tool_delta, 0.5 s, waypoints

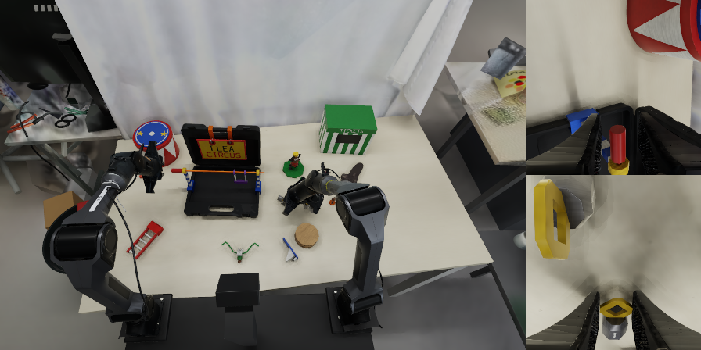R 91 933 486, -37 91 18, -46 -1 -89, 23. L -351 779 527, 2 87 49, 3 -49 87, 28. Camera 950, 0 84 54, 100 0 0

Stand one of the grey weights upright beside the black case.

R486499472501499498489 L472459464502500517501
